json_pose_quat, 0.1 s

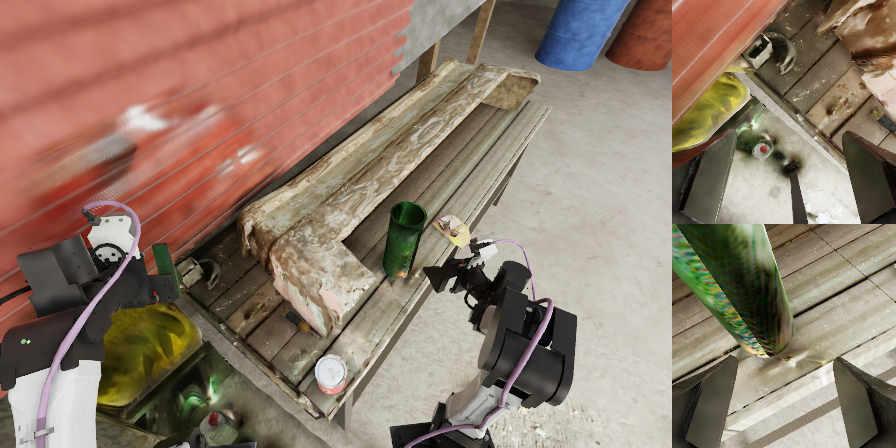R 373 -336 104, 91 39 -16, 35 -90 -25, 79. L 275 291 309, 84 0 -55, 0 -100 -1, 87. Camera -72 -33 823, 65 -5 -76, -9 -100 -2
{"right": {"position": [0.373, -0.336, 0.104], "rotation": [0.213, -0.760, -0.056, -0.611], "gripper": 0.079}, "left": {"position": [0.275, 0.291, 0.309], "rotation": [0.004, -0.880, 0.004, -0.475], "gripper": 0.087}}

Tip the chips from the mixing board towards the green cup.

{"right": {"position": [0.390, -0.388, 0.085], "rotation": [0.271, -0.748, 0.040, -0.605], "gripper": 0.063}, "left": {"position": [0.276, 0.291, 0.309]}}
